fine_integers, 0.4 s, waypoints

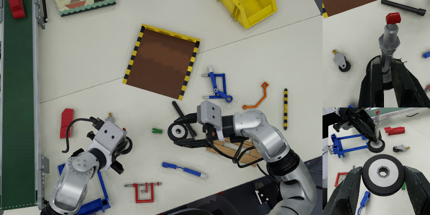R 277 -76 145, 29 90 -31, 92 -35 -15, 48. L 310 54 105, 38 -61 -70, -84 -54 2, 10. Camera 78 37 947, 32 -11 -94, -33 -94 0
27733,-7587,14526,-17596,-10764,-11388,4768,31048,5389,10471,22739,-12302,9440,1004

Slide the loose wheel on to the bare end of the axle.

29746,-2308,16821,-16154,-11152,-10548,415,30503,4631,10615,21451,-14224,8078,0
